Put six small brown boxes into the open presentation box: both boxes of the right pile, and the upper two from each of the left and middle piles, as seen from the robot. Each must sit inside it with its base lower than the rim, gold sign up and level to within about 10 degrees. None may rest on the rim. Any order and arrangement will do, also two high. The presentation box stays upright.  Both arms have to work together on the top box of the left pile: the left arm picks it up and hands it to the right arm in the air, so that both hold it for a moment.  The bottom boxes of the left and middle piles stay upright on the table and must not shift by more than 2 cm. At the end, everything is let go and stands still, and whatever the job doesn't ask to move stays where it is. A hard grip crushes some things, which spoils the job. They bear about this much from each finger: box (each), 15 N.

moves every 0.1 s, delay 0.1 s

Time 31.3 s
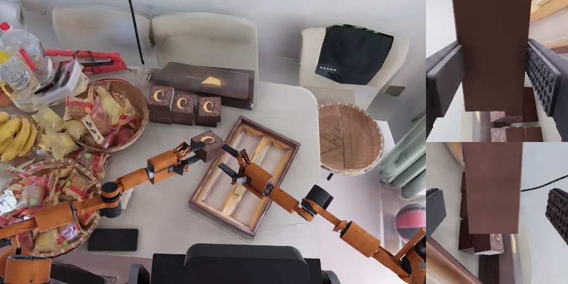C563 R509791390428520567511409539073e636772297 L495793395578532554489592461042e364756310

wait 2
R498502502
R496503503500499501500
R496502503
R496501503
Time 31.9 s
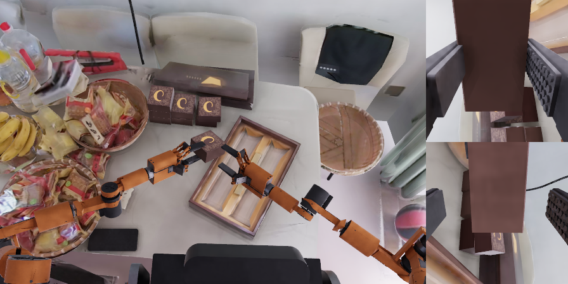C563 R508793391428520566510408539073e636772298 L495793395578532554489592461042e364756310

R496502503
R497502503501500501500e495503498
R497502502e495503497
R498502500
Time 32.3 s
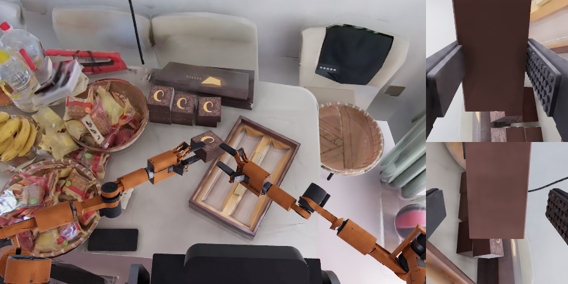C563 R507794392428519566511408538073e634772298 L495793395578532554489592461042e364756310

R498500501499500500495
R498501502499500500495
R498501502500500500495
R498500502500500500495
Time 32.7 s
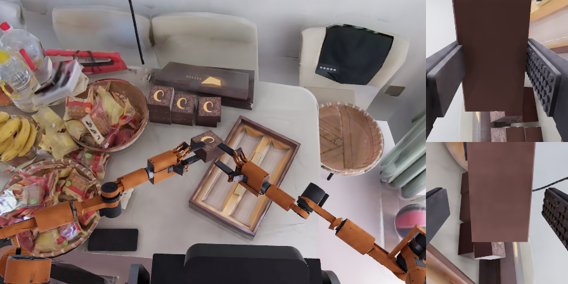C563 R506794393428519566511408539068e633772299 L495793395578532554489592461042e364756310

R498500502500500500495
R498501502500500500495
R498501502500500500495
R498500501500500500495e496503497
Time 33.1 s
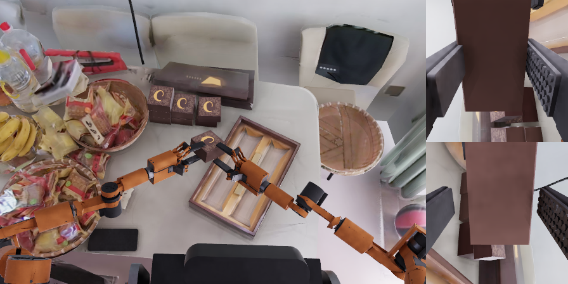C563 R505794394428519566511408539062e632772299 L495793395578532554489592461042e364756310

R498500501500500500495e496503496
R498501501499500501495
R498501502500500501495
R498500502500500500495
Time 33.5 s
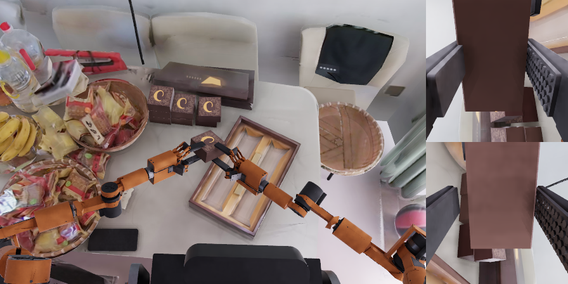C563 R504794395427519566512408538053e631773299 L495793395578532554489592461042e364756310

R498500501500500500495
R498500501500500500495
R499501501500500500495
R500501500500500500495
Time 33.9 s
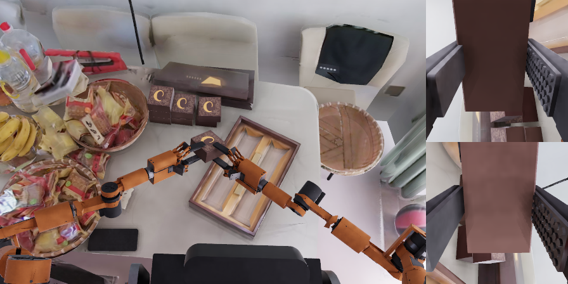C563 R504794395427519566512408538048e630773299 L495793395578532554489592461042e364756310

R500500500500500500495
R500500500500500500495
R500500500500500500495
R500500500500500500495
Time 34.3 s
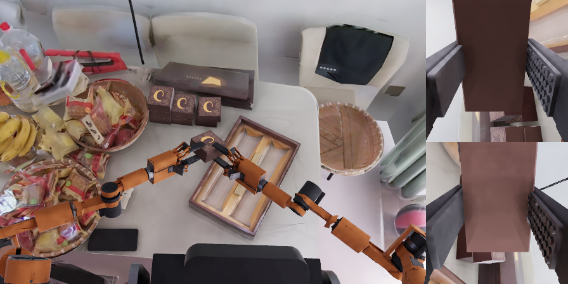C563 R504794395427519566512408538043e630773299 L495793395578532554489592461042e364756310

R500500500500500500495
R500500500500500500508
hold
L499500500500500500531
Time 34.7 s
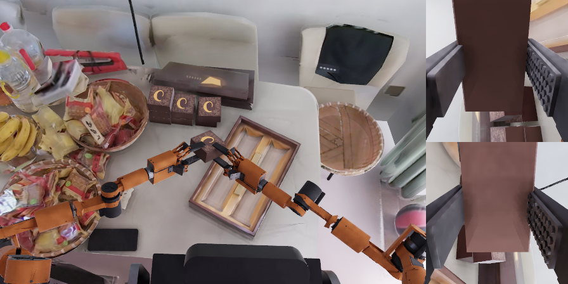C563 R504794395427519566512408538043e630773299 L495793395578532554489592461046e364756310

L499500500500500500531
L500500500500500500523
L501500499500500500507
L500500500
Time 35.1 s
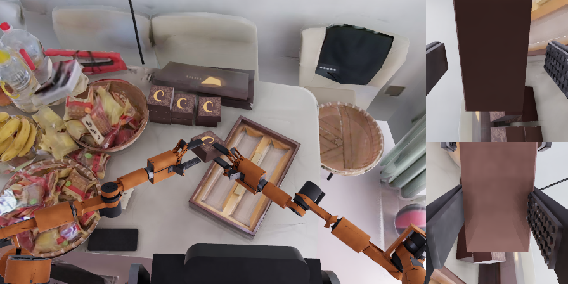C563 R504794395427519566512408538043e630773299 L495793395578532554489592461072e363755309

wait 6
L483497498499498501500e488493494
L453490494498494503500e466480482
L447490492498493504500e463477479
L473497495499497502500e481487489
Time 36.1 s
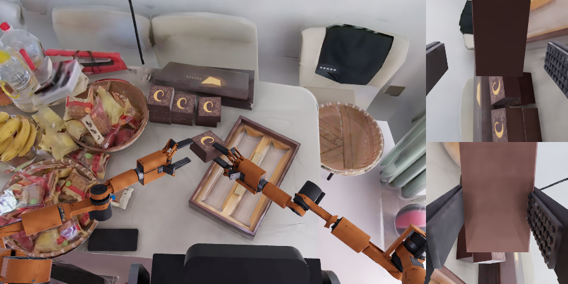C563 R504794395427519566512408538043e630773299 L480789394573535559489591459072e357752306

L494500498
L500500500
hold
hold
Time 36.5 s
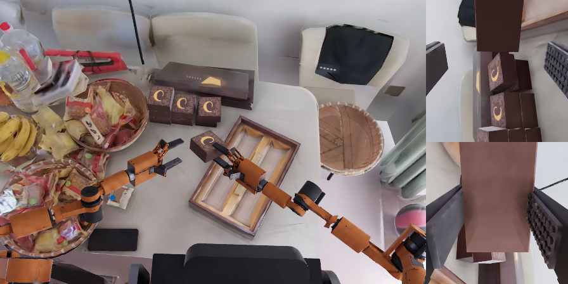C563 R504794395427519566512408538043e630773299 L479789393573535559489591459072e354750305

hold
L497501509501498501500e503501503
L490505535502493504500e511505510
L480508566503486506500e523509521
L472507590502481507500e533510531
L466505601501478509500e542508539
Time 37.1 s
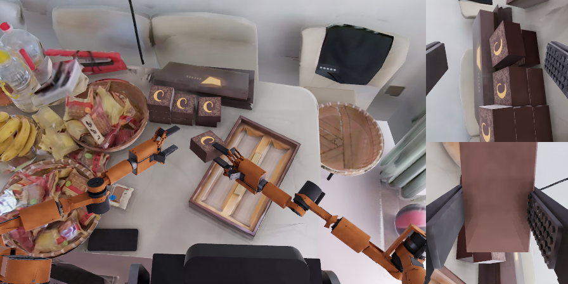C563 R504794395427519566512408538043e630773299 L469794423554541574488590459072e365752315

L464503601498477509500e549504545
L467501590495478509500e553498547
L474499575493480508500e554491546
L484499556491484506500e552486542
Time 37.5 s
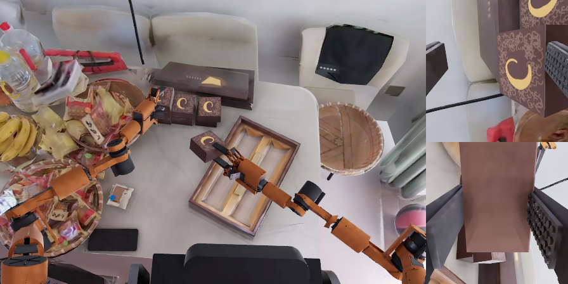C563 R504794395427519566512408538043e630773299 L456796458522552582490585449072e385751331

L493500538490488504500e546484535
L500499523491491503500e536485526
L502498511494495502500e522489516
L502498504e509495506
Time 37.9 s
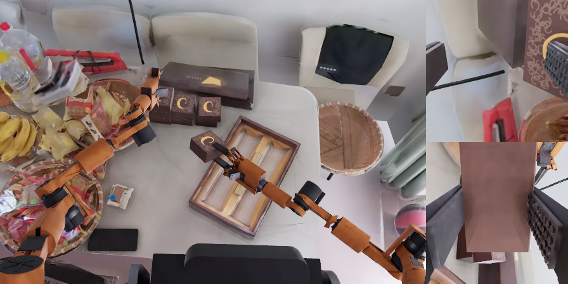C563 R504794395427519566512408538043e630773299 L456795467511561578492579439072e398747340

hold
hold
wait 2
R499503500499500499500e498501500
R496510498498501497500e495501501
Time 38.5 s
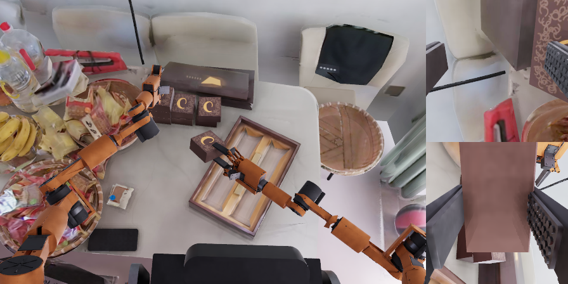C563 R504796395428520566511409540043e629773300 L456795468511561578492579439072e399746341

R494518497496502494500e490502502
R496522500496504491500e486503503
R499523504495508490500e482503503
R505519509496511489500e479503504
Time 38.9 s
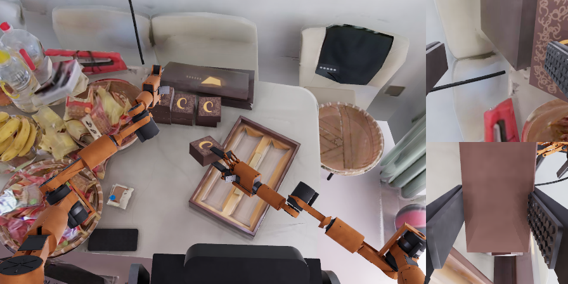C563 R503805395436533569504411546043e625774301 L456795468511562578492579439072e399746341

R512511515498515491500e478503503
R519502519500518493500e478503503
R523492521502519495500e479502502
R525484520503519498500e481502502
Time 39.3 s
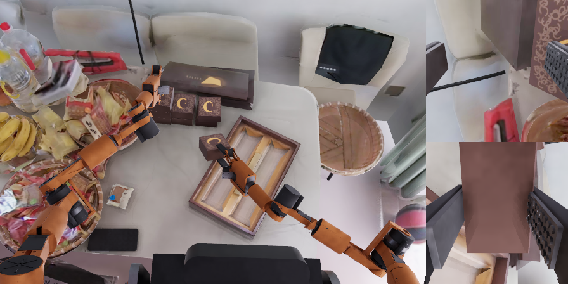C563 R511807403459540582507412546043e616775302 L456795468511562578492579439072e399746341

R523480516504517500500e484501501
R519482512504513501500e487501501
R512488507503508501500e492500500
R504495502501503500500e497500500
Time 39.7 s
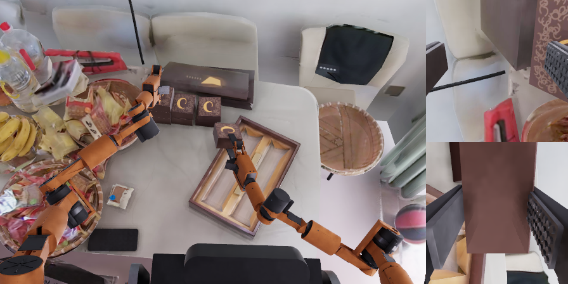C563 R519800408476535590516409539043e611776303 L456795468511562578492579439072e399746341

hold
hold
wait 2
R502501505500502499500e495500500
R508505517500508498500e483500502
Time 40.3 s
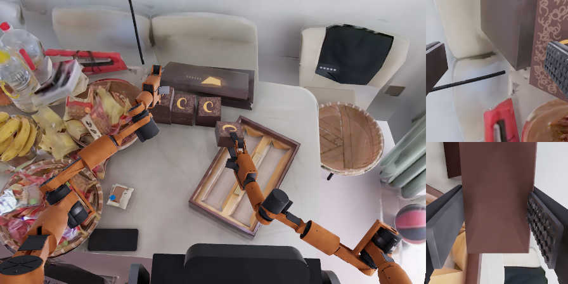C563 R519799408477535591516409539043e607776303 L456795468511562578492579439072e399746341

R515509529499514497500e467499504
R519511532498518496500e455497504
R521514528497521495500e446494504
R520516518497522493500e442490502
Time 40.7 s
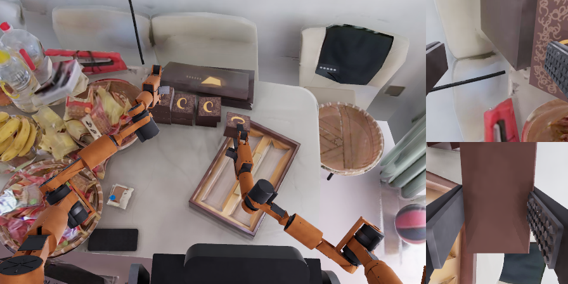C563 R528805421504538592520409537043e592774304 L456795468511562578492579439072e399746341

R516515506496520493500e444488499
R510512496496516493500e451488497
R506509492497512494500e462489496
R502505493498507496500e477493497
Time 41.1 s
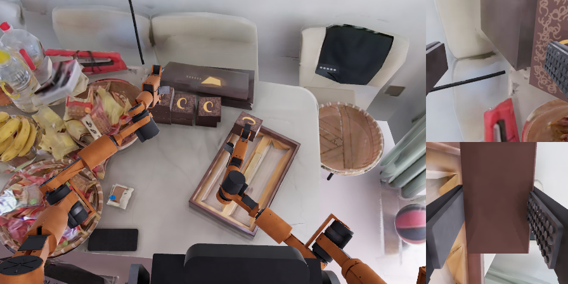C563 R534810421530541586520409537043e574770305 L456795468511562578492579439072e399746341

R500502497e491497499
hold
hold
hold
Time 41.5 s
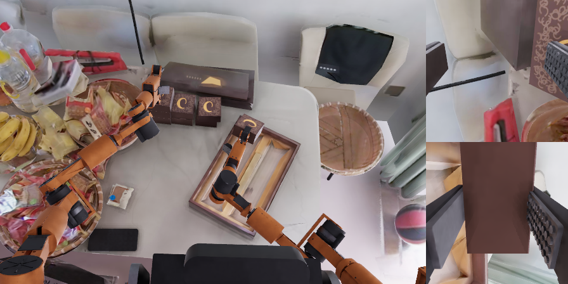C563 R534811420533542585520409537043e570769304 L456795468511562578492579439072e399746341

hold
R501503498501499501500
R502505496
R502510496
R500512499
R500512500e503500503
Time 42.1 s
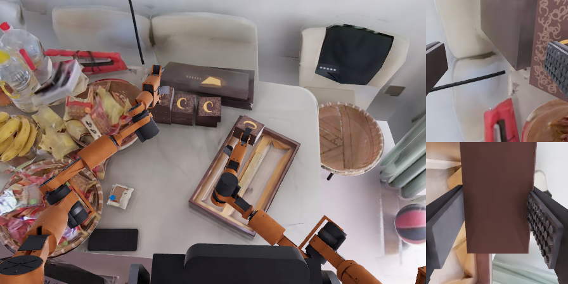C563 R536814419532541585521409536043e571770303 L456795468511562578492579439072e399746341

R500511500e504500503
R500511500
R500512500
R500512500
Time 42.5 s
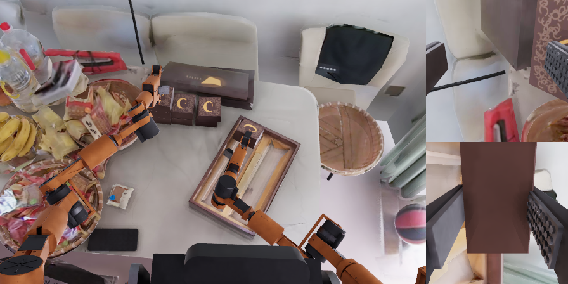C563 R536819419532541585521409536043e570769304 L456795468511562578492579439072e399746341

R500512500
R500511500
R499511500
R499509500
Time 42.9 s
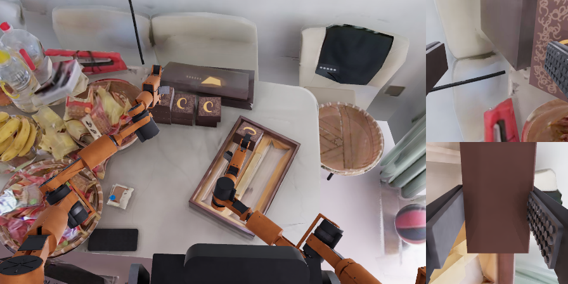C563 R536824419532541585521409536043e569769304 L456795468511562578492579439072e399746341

R499507500
R500507500
R500506500
R500504500500499500530
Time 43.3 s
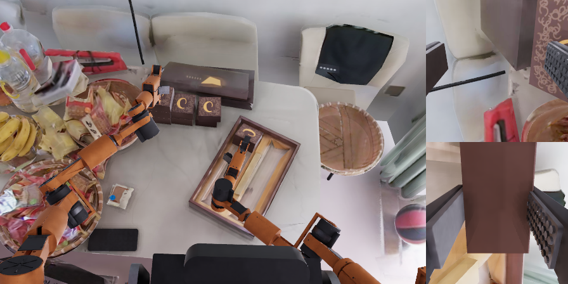C563 R535827419532541585521409536047e567768304 L456795468511562578492579439072e399746341

R500502500500499500530
R499502500500500500521
R500502500500500500505
R501502500
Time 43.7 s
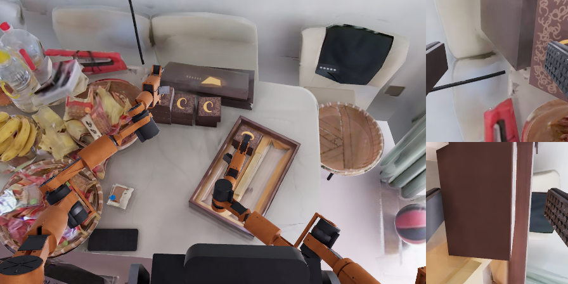C563 R536828419532541585521409536071e567768304 L456795468511562578492579439072e399746341

Re497501495
R500503500e495500496
R500506499
R499504496
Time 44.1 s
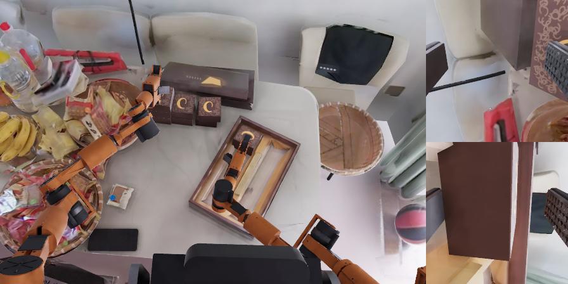C563 R536829419532541585521409536071e566768303 L456795468511562578492579439072e399746341

R497501494
R498501495
R499500495
R499500495
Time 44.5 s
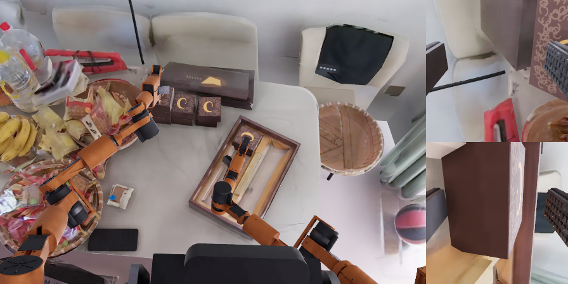C563 R534829417531541586521409536071e566769302 L456795468511562578492579439072e399746341

R498500495
R498500495
R498501495
R499501496
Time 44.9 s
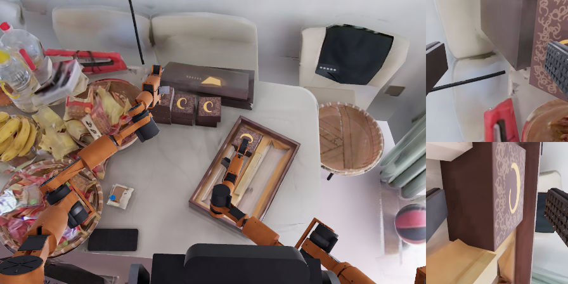C563 R534829415531541586521409536072e566769300 L456795468511562578492579439072e399746341

R499500496
R499500497
R499495497
R499489496
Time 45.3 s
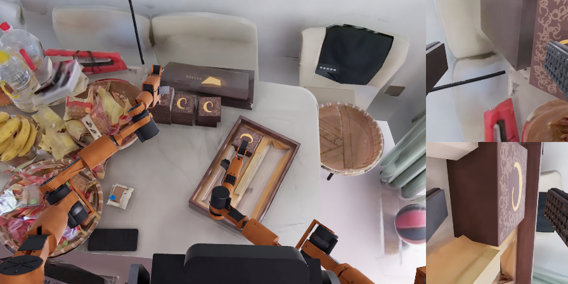C563 R532827414531541586520409536072e566770299 L456795468511562578492579439072e399746341

R500492497
R500498499
hold
hold
